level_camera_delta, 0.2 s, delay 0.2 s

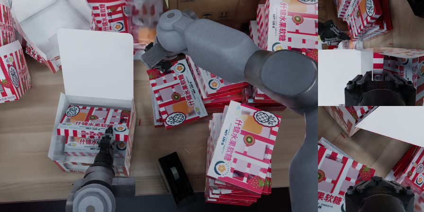R -26 1067 584, -24 95 20, -65 -31 69, 0. L -137 1041 358, 3 59 81, -5 81 -59, 24. Camera 1191, 0 92 39, 100 0 0

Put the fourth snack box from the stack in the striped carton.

R501501465500499499500 L498518504497499501486
